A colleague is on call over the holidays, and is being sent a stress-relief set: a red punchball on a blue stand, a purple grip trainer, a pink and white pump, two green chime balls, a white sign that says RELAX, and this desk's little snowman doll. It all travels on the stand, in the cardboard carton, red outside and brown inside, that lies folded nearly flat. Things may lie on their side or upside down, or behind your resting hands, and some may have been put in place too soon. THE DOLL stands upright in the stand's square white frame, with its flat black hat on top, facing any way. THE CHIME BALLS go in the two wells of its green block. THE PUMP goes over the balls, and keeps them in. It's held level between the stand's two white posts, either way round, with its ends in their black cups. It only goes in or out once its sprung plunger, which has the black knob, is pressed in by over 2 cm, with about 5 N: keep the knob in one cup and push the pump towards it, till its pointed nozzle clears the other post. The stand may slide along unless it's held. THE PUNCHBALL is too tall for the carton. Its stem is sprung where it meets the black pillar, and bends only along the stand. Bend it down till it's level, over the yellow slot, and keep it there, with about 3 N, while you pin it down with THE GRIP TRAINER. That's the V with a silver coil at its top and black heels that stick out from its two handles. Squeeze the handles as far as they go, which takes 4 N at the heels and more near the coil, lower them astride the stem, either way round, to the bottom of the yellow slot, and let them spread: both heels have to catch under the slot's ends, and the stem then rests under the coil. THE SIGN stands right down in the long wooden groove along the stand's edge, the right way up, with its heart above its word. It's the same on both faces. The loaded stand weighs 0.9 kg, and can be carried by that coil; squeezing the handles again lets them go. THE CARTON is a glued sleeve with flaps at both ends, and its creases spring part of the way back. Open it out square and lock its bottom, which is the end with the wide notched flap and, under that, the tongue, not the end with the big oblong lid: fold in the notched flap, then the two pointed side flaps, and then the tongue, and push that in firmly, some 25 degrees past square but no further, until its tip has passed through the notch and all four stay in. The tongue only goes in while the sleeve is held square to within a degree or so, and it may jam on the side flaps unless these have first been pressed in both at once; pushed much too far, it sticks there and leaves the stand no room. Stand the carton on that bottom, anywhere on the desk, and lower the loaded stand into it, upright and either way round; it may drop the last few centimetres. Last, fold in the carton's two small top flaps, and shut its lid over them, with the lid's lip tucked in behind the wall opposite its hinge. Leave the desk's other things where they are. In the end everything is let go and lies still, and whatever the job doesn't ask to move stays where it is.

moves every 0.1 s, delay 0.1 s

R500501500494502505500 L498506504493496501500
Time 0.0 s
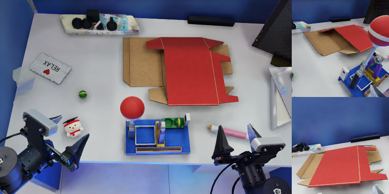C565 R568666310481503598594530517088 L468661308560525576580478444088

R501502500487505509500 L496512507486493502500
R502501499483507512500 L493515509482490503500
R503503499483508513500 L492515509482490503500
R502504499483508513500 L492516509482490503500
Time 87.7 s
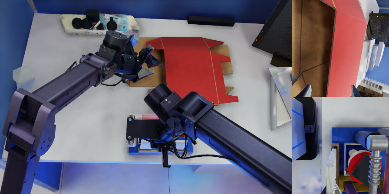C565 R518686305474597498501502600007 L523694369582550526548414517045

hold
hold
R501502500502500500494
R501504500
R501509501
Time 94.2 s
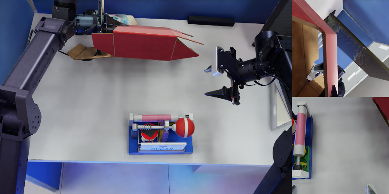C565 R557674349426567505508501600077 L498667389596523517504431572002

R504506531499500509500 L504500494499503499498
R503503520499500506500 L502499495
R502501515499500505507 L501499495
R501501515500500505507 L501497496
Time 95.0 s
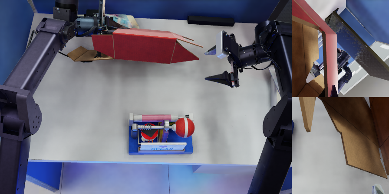C565 R559679365419558506509502600087 L499668387596522514505432573002

R499499506499500503500
R499500505499500503500
R500500505499500503500
R500500506499500503500
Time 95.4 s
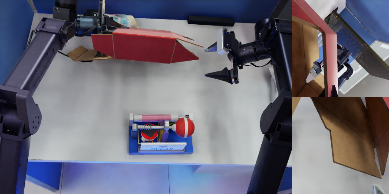C565 R560680368418556506508502600087 L499667387596522514505432573002

R499499503499500503500
R498498499
R498498498
R498498499
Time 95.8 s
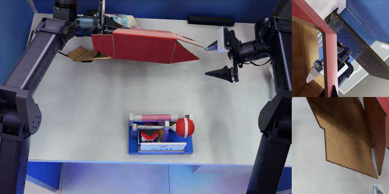C565 R560680369417555505508503600087 L499668387596522514505432573002

R498497499
R498497499
R499498499
hold
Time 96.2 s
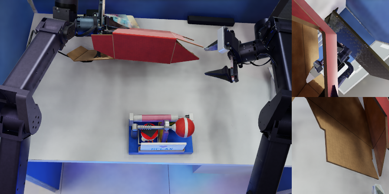C565 R560680369416555505508503600087 L499668387596522514505432573002

hold
hold
L500507502
L500514503
L499520503
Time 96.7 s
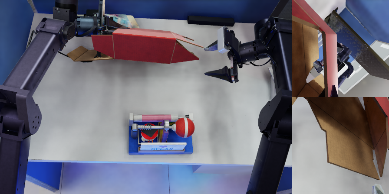C565 R559680369416554505508504600087 L499668387596522515505431572002

L499524504500501500498
L498526505
L498527505
L498521504
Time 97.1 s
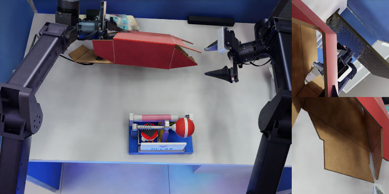C565 R559680369416554505508504600087 L500674388597520513505429570002

L498516503
L498519505503499501498
L498522506508498501498
L498523507511498501498
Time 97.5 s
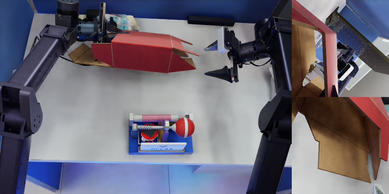C565 R559680369416554505508504600087 L499675388598517513505423564002

L499523507511497501498
L500523507511497501498
L500524508511497501498
L499524508511496501498
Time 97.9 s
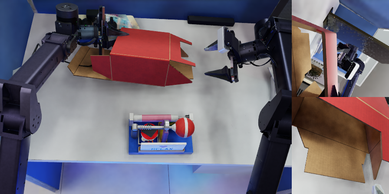C565 R559680369416554505508504600087 L499677389598513515504413550002

L500524508512496501498
L499524508512496501498
L499525508512496501498
L499524508512496500498
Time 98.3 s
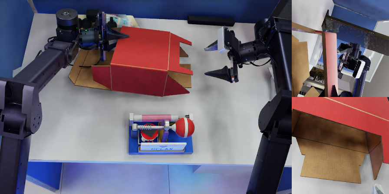C565 R559680369416554505508504600087 L499680389598508516502405533002

L499524507512496500498
L498523506512496500498
L498522505512496500498
L498521504512495500498
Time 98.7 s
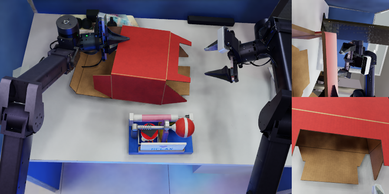C565 R559680369416554505508504600087 L499683389598503517500401513002

L498520504512495500498
L498517503506495500498
L497514501500495501498
L497514499499496501498
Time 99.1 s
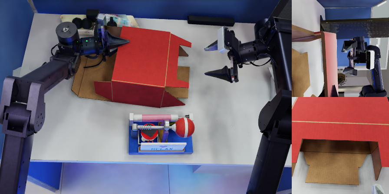C565 R559680369416554505508504600087 L499685388598499518499400499003

L497514499499496501498
L498514500499496501498
L498514500499496502498
L498514499499496502498
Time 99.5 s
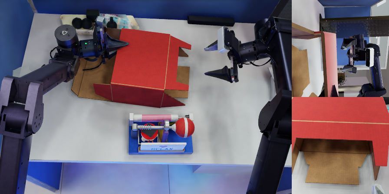C565 R559680369416554505508504600087 L499685385598498518498400499003

L498514500499496502498
L498513503499496501498
L498513505499496501498
L499513506499496501498
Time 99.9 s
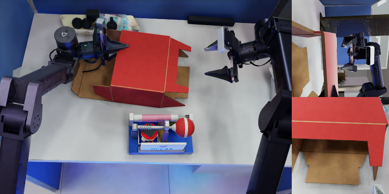C565 R559680369416554505508504600087 L499685384598499518499400499003

L499513506499496501498
L498513506499496501498
L499512506499496501498
L499512506499496501498
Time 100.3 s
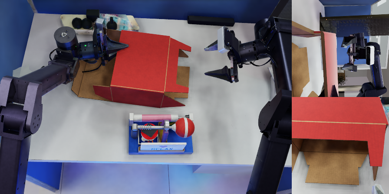C565 R559680369416554505508504600087 L499685384598498518499400499003

L499512506499496501498
L498511505499496501498
L498511505498496501498
L498511505498496502498
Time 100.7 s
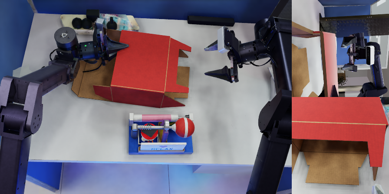C565 R559680369416554505508504600087 L499685384598498518498400498003

L498511505498496502498
L498511505498497502498
L498511505497497501498
L498511505497497501498
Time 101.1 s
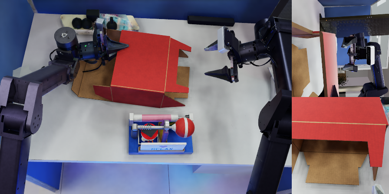C565 R559680369416554505508504600087 L499685384598498519499400497003

L498511505497497501498
R485498500500501497500 L499511506497497501498
R471496500499502494500 L499511507497497501498
R463495503500502491500 L498511507497497501498
R476499503500502493500 L498511506497497501498
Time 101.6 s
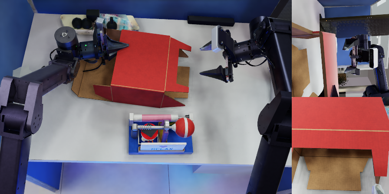C565 R551678368419558505509503600087 L499685384598498519499400497003

R480504504499503493500 L498511505497497501498
R477506504498505492500 L498511505497497501498
R473504504499504492500 L498511505497497501498
R477511504501502498500 L498511505497497501498
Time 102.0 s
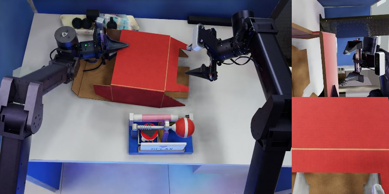C565 R542678368423564506512504599087 L499685384598498519499400497003

R491522505501502503500 L499511505497497501498
R498525508502502511500 L499511505497497501498
R495520508504501517500 L498511505497497501498
R490515507505500520500 L498511505497497501498
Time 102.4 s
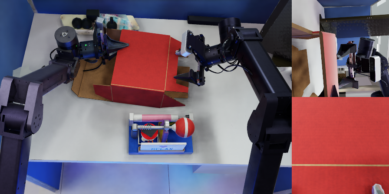C565 R537685367418557507512505599087 L499685385598498519499400497003

R489515507504501518500 L498511504497497501498
R483512507503501518500 L498511504497497501498
R479508507503500520500 L499511503497497501498
R483504506503499513500 L499511503497497501498
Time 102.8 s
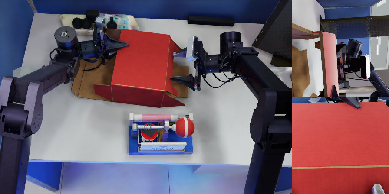C565 R533690369405530511514505599087 L499685385598498520499400497003

R488501504502499505500 L499511503497498501498
R507502502501499494500 L500511502497499501498
R523504501499499488500 L501511500497499501498
R530509500498500486500 L501511500497499501498
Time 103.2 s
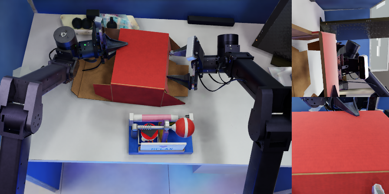C565 R532689370405529510512504599087 L498685386598498521499400497003

R533516508497505484500 L501511500496499501498
R530518517497508482500 L501511500496499502498
R518516529497513484500 L501511500496499502498
R506516536496516488500 L501512501496499501498
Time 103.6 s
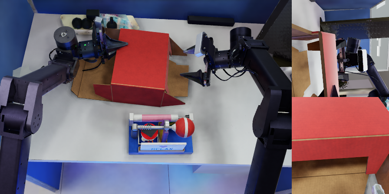C565 R545691375414548517521504598087 L498685386598498521499400496003

R500513528497512493500 L501512501496500501498
R500518523498511494500 L501511500496500501498
R501524523499511494500 L501511500496499501498
R502533518500508496500 L501511500496499501498
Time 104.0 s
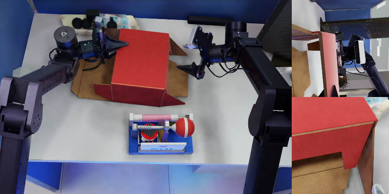C565 R543696384421555526534504594087 L498685386598498521499400496003

R503537509500505498500 L501511500496500501498
R501525495500501498500 L501511500496500501498
R499511487501498498500 L501511500496500501498
R497502483502494498500 L501511500496500501498
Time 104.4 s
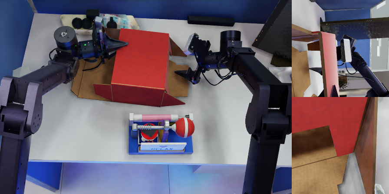C565 R544706381422557526536507593087 L498685386598498521499400496003

R494499482503492499500 L501511500496500501498
R488499480502489500500 L501511500496500501498
R484499480501488500500 L501511500496500501498
R479499483501487500500 L501511500496500501498
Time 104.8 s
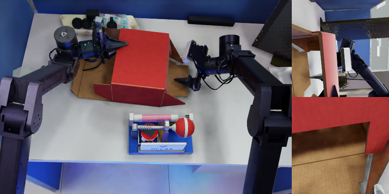C565 R542706375421558519526504596087 L498685386598498521499400496003

R473499485501486501500 L501511501496499501498
R488490496501494502500 L501511501496499501498
R508482507500503502500 L500511501496499501498
R519476514501509502500 L500511501496499501498
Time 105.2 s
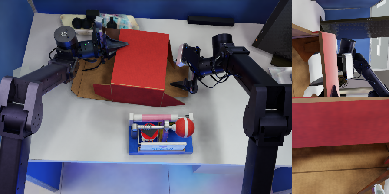C565 R537705372420559512518505598087 L498685386598498520499400496003

R515480496501503501500 L501511501496499501498
R508489477501496500500 L501511501496499501498
R502496467500492500500 L500511501496499501498
R498497465501491500500 L500511501496499501498
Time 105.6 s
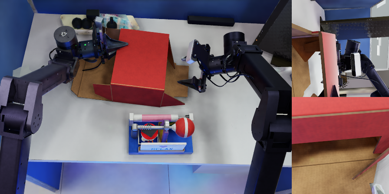C565 R543698367419557512519505598087 L498685386598498520499400496003

R498496465502490500500 L501511501496499501498
R498496466502490500500 L500511501496499501498
R498506471501491500500 L500511501496499501498
R498515477501492500500 L501511501496499501498
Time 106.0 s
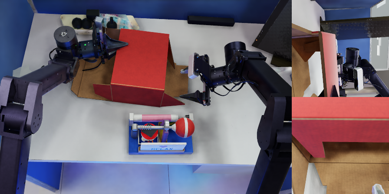C565 R542696355418557504508505600087 L498685386598498520499400496003

R499525488501495499500 L500511501496499501498
R500529498 L500511501496499501498
R501521512501501500500 L500511501496499501498
R502511522501503500500 L500511501496499501498
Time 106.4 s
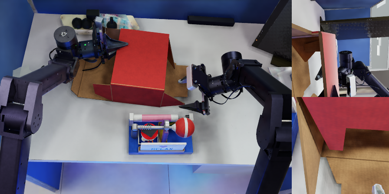C565 R542704351418557500503504600087 L498685386598498520499400496003

R499503528501506500500 L500511501496499501498
R497502527500508500500 L501511501496499501498
R493503525499507500500 L500511501496499501498
R488503525500505499500 L500511501496499501498
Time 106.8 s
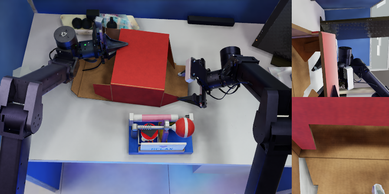C565 R541704361418556507510504599087 L498685386598498520499400496003

R483503522500503499500 L500511501496499501498
R480504519 L500511501496499501498
R489504515501501506500 L500511501496499501498
R499505512501501512500 L500511501496499501498
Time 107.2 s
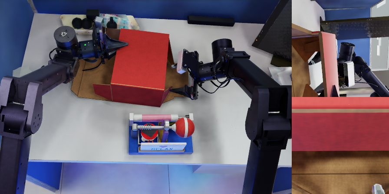C565 R535705366417556508512504599087 L498685386598498520499400496003

R495504510502501513500 L501511501496499501498
R488502509503500510500 L501511501496499501498
R484502509502501506500 L501511500496499501498
R478503506501500505500 L501511499497500501498
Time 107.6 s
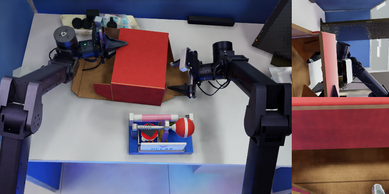C565 R533705369410543510513504599087 L498685387597498522499400497003

R476504504501499505500 L502511497497501501498
R476505504501499505500 L503511496496501501498
R484505503 L503511496496502501498
R490506502 L504511496496502501498
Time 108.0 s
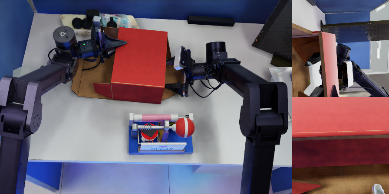C565 R527704370407536510512504599087 L497685387597498524499400496003

R508506499 L504511495496502501498
R523506497500500498500 L505511495496502501498
R534505495 L505511495496502501498
R540502497500501498500 L504511495496502501498
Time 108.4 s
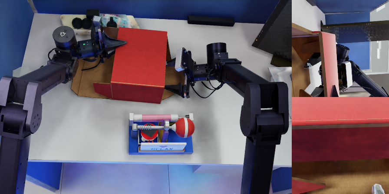C565 R533705369408537509512505599087 L497685387597498524499400496003

R539502496 L505511495496502501498
R534503495 L505511495496502501498
R521504495 L504511495496502501498
R517504496 L505511495496502501498
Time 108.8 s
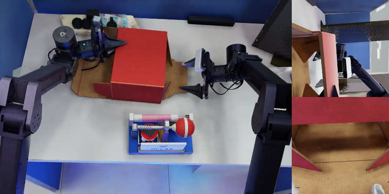C565 R547704368408539511514505599087 L497685387597498524499400496003

R518504498 L505511495496502501498
R516504497 L504511495496502501498
R514504497 L505511495496502501498
R512504498 L505511495496502501498
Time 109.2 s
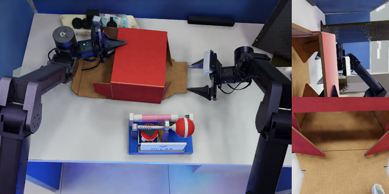C565 R552704367408538510512504599087 L497685387597498524499400496003

R509504498 L504511496496502501498
R508504498 L504512496496502501498
R508504499 L505511495496502501498
R508504499 L505511495496502501498
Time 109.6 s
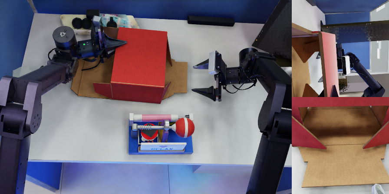C565 R555704367408538510512504599087 L497685387597498524499400496003

R508504499500500499500 L504511496496502501498
R505504500 L504511496496502501498
R502505500 L505511495496502501498
R501505500 L504511495496502501498
